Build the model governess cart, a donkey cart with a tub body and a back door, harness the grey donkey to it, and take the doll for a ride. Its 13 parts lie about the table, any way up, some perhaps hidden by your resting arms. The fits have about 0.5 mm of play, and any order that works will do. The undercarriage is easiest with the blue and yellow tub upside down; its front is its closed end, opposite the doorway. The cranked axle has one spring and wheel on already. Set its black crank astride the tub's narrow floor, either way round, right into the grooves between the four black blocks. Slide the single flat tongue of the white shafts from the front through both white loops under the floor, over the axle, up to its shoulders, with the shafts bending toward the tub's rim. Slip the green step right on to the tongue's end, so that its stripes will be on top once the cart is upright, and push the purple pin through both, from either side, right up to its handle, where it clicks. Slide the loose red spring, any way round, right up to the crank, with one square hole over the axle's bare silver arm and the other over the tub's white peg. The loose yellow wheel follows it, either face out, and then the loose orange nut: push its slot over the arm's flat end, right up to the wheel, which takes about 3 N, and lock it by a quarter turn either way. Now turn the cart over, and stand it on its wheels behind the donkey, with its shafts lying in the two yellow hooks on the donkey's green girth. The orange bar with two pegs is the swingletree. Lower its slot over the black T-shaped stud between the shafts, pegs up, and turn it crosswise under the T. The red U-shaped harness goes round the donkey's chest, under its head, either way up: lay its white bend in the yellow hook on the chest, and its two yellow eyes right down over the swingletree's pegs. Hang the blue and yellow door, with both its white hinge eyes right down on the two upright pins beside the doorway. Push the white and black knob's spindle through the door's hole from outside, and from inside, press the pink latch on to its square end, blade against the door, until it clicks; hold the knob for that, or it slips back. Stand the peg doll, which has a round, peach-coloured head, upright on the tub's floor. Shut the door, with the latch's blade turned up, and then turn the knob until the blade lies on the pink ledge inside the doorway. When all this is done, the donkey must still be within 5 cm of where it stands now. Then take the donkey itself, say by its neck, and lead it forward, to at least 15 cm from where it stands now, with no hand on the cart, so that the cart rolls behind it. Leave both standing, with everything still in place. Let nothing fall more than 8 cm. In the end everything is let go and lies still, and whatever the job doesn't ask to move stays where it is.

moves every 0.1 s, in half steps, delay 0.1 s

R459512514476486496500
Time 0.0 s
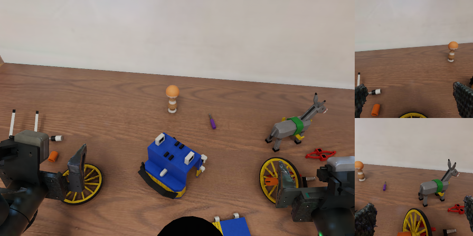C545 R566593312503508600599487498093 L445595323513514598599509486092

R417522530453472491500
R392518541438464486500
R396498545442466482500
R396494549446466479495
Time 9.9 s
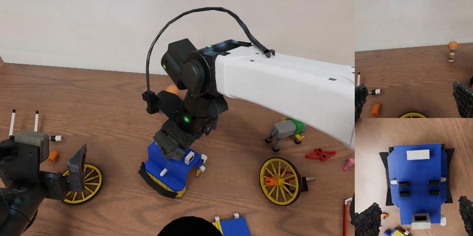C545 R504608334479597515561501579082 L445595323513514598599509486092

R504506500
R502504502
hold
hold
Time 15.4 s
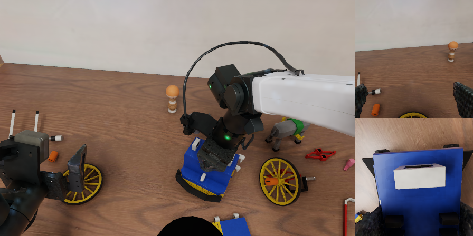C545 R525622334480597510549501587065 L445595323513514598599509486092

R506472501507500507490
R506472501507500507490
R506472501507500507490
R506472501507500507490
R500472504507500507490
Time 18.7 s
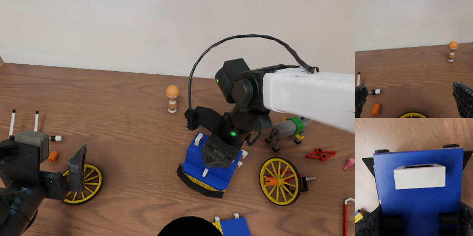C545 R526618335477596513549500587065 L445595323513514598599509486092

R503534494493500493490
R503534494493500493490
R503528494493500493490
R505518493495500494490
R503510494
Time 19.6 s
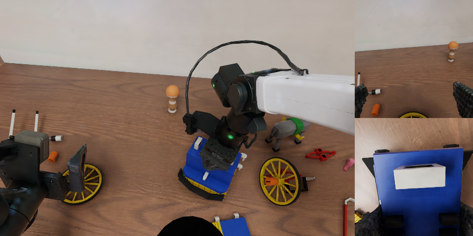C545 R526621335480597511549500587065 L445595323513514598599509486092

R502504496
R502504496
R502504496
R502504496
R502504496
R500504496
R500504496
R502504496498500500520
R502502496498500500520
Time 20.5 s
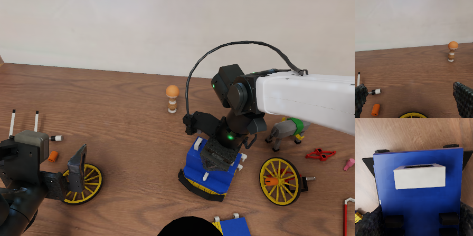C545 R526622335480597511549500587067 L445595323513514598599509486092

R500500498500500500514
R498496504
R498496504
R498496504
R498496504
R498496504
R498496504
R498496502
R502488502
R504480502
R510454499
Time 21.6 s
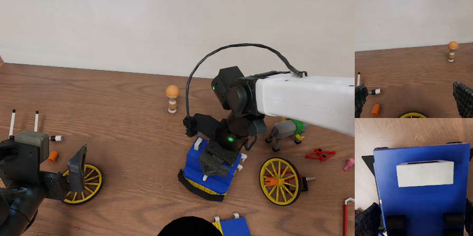C545 R526623334480598510549501587083 L445595323513514598599509486092

R514428499
R524404504512494501496
R539394504522488500500
R573426489535470486480
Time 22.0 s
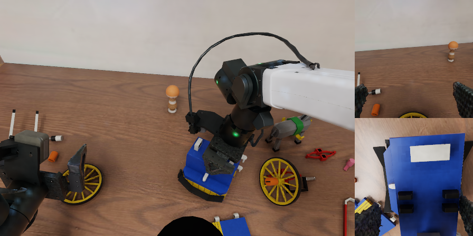C545 R529615331482598507548502588081 L445595323513514598599509486092

R600462474544452474482
R620500452542440456475
R629522441537436444482
R626532435532434437487
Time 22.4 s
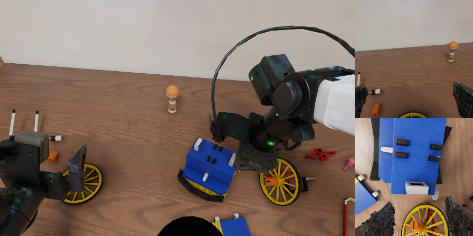C545 R542609326487596526529479593049 L445595323513514598599509486092

R624536431529434431495
R586524453517452448500
R552512475504470463500
R526504497500484480500
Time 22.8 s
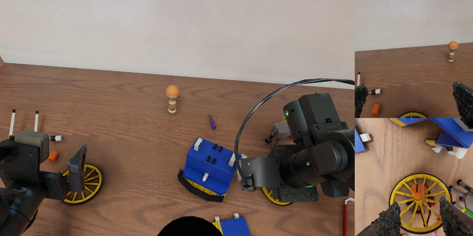C545 R556614316502592539495461592041 L445595323513514598599509486092

R520504498501494488500
R516504496499498492500
R516504494499500492500
R512502497
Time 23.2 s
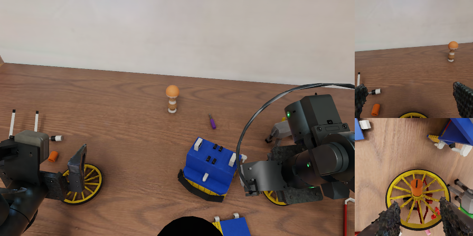C545 R558614316505592540489461591041 L445595323513514598599509486092

R508502497
R504500498
hold
hold
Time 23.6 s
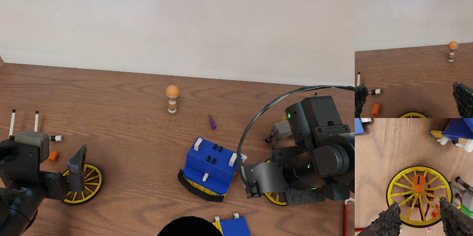C545 R559614316507592540488461591041 L445595323513514598599509486092

hold
hold
R499520508509506505500
R499538514519510508500
R501536506513510507500
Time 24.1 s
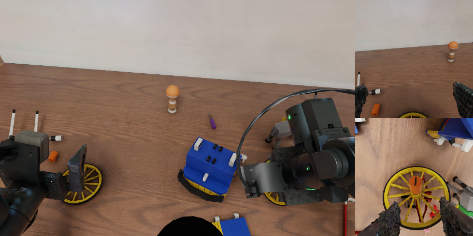C545 R559616317507589544489457589041 L445595323513514598599509486092

R502534502507510505500
R501526512509508505500
R501526510506508503500
R503528506
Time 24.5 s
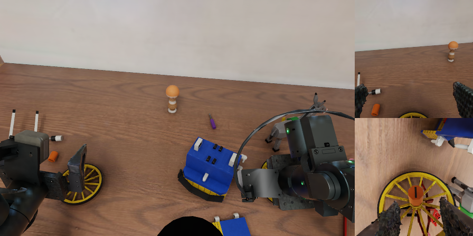C545 R559621319506586551493450586041 L445595323513514598599509486092

R503526508
R501524508
R501524506
R501522506
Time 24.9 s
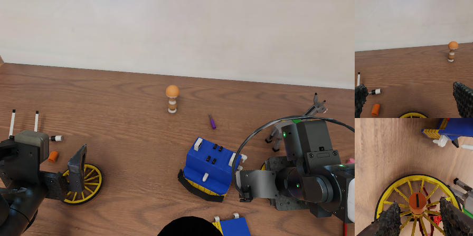C545 R560624320507586551494449586041 L445595323513514598599509486092

R501522508
R503518506
R502516502
R500512500
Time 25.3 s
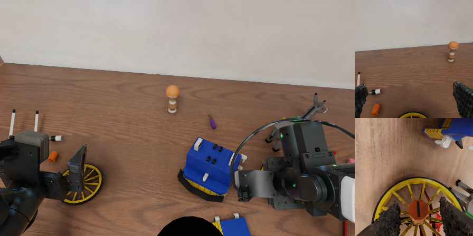C545 R560626322507586551494449586041 L445595323513514598599509486092

R500510500
R500508500
R498508500
R498508500496500502466
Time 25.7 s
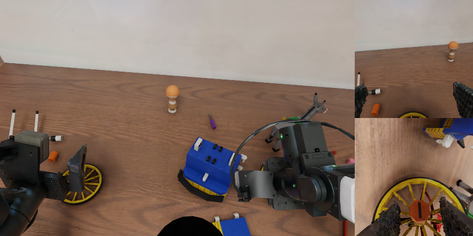C545 R560627322507586551494450586041 L445595323513514598599509486092

R498506500498500502466
R498500502500500502486
R498500500498500502489
R498502500498500502489
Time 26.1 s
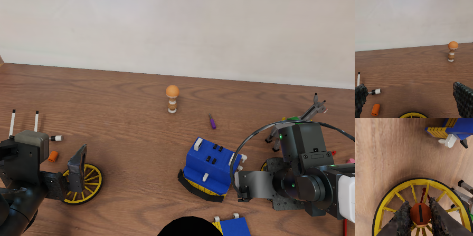C545 R560627322507586550495450586019 L445595323513514598599509486092

R498500500500500502489
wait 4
R500484500 L526496497494510497494
R500468500 L554492495487520493494
R495432507 L572486493483526490491
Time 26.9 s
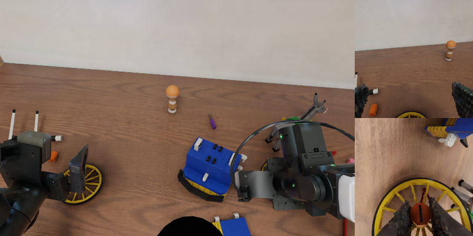C545 R560627321508587549495451587019 L447597323517517597598508481088

R487398515506498501490 L570470493487524487494
R482356536516498502490 L566466493487520487491
R479332546520496502490 L566468495487520487494
R476328543518496502490 L566466495485520487491
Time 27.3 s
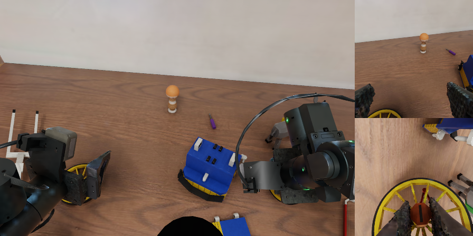C545 R560616320508590543497457590019 L461596321535526590593502463077

R474332539516496500490 L566466497485520487494
R472348539512508515490 L570462497485522489491
R470366541507518529490 L574462495485522489494
R469404535502526540490 L578462494485524489491
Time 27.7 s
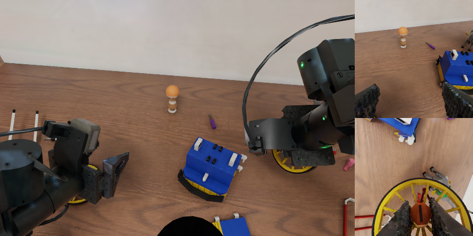C545 R557592324506589544500456590019 L473595320548536580587494451066

R467430531501528546490 L578462494485524487493
R468452525499532550490 L578464494483524490491
R466460523497534555490 L583464490483526490494
R462462524494538563490 L585462487481528490493
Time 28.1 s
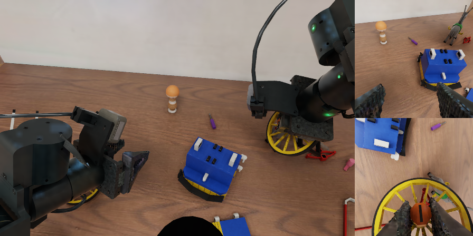C545 R555584329496591542521460589019 L483593319556542571581488443055

R458464526493540569490 L585464487481528492495
R454468527487544574490 L585464487481530492500
R452470527482544576490 L585468485479530494500
R450468527478546579490 L587466483480530496500
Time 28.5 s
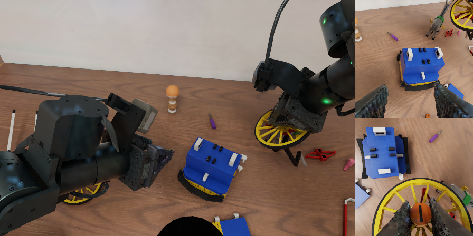C545 R552583333475589538555481581019 L497591318566551555571479433048

R450468525474546579490 L587464481480530496500
R450464525472544579490 L561470486487522495500
R450462527470544579490 L535474490493512493500
R451460529466542580490 L517480492497506494500
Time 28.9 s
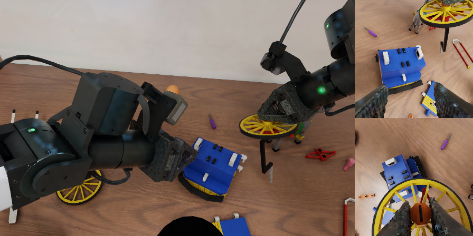C545 R548583336456583533574513566019 L507589317571556542564473428048

R450460527464540578490 L515480492499504494500
R452460527460538578490 L514480495499504494500
R452458525458536579490 L512480497500504496500
R454462523452532579490 L510484499
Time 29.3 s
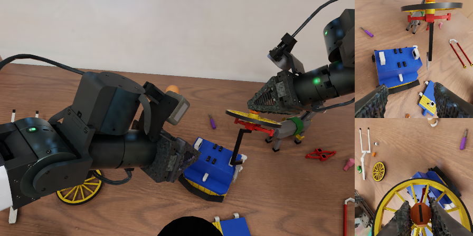C545 R543583341434568531574556537019 L508588316573556540562472427048

R454466519448530580490 L506492499
R465474508460518558490
R473478495474508539490
R481478492488500521490
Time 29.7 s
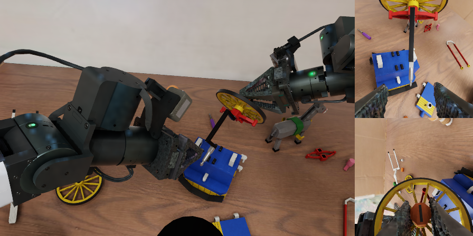C545 R538581345420552530557582510019 L509587316574555539561471426048

R487482491497498514490
R489484493501496510490
R489488493503496508490
R491488495503496506490
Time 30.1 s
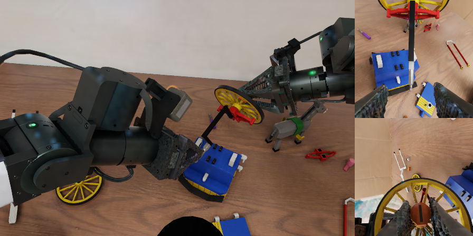C545 R537580345418548529552585506019 L509587316574555539561471426048

R494492497
R496494498
R498496498
hold
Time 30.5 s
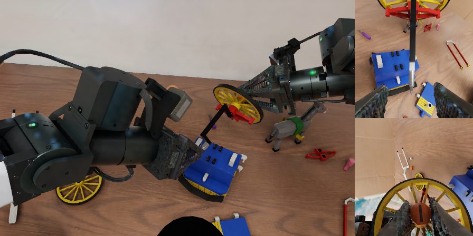C545 R537579345416546528549587506019 L509587316574555539561471426048

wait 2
L515506511
L526512521502500504500
L524512522
L520512520
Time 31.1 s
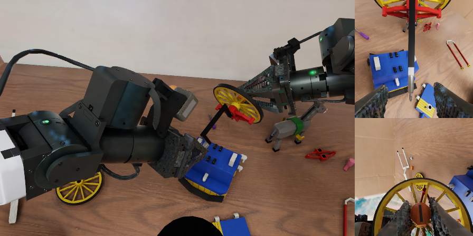C545 R537579345416546528549587507019 L512589317574556537560471426048

L520508520506498499500
L516506519506498501500
L512510517
L512506517504496500500
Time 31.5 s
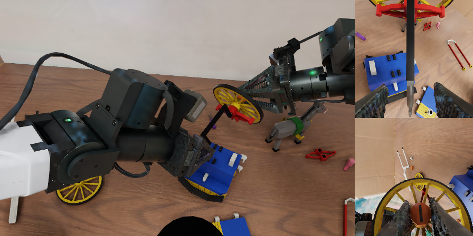C545 R537579344416546528549587507019 L515591319574557537560471425048

L512506517506496499500
L510506515504496502500
L507508513
L510506515
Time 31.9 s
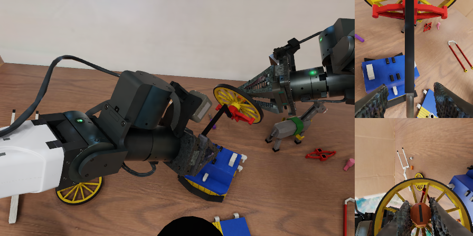C545 R537579344416546528549587507019 L518592320574557537559471425048

L508504515504496500500
L505502514504496500500
L501500510504496500500
L499498510504496500500
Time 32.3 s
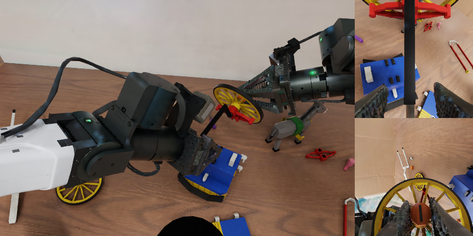C545 R537579344416546528549587507019 L519593321574557537559472425048

L499498508504496500500
L499498508
L499498508504496500460
L497500506502496500460
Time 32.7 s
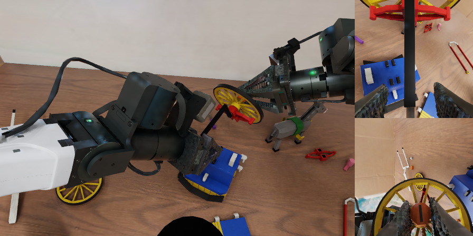C545 R537579344416546528549587507019 L519593321574556538560472425037

L496502504500496500474
L498504502500498502492
L498504502500498502492
L498504502500498502492
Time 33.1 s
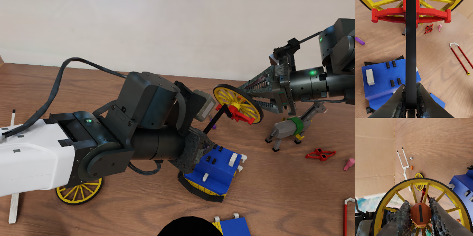C545 R537579344416546528549587507019 L519593322574556539560473425008

L498504502
L498504502
L498504502
L498504502
L498504502
L498504502
L498502502
L498502502
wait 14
R500498500500500500522
R500498500500500500522
